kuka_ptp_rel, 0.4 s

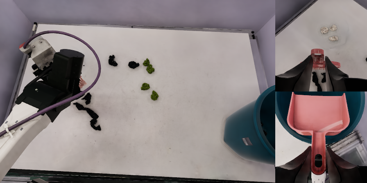R joints -31 56 98 -87 0 0, 137 -388 356, 61 -37 -70, -52 -86 0, 25. L joints -21 90 75 -35 -53 -43, 399 289 221, 64 62 -45, 70 -72 0, 21. Camera 147 2 763, 34 1 -94, 4 -100 1

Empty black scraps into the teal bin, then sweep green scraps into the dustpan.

R: PTP_REL {A1 3.26, A2 -11.36, A3 -12.53, A4 13.65, A5 -0.90, A6 0.17}
R: GRIP(0.0)
L: GRIP(0.0)
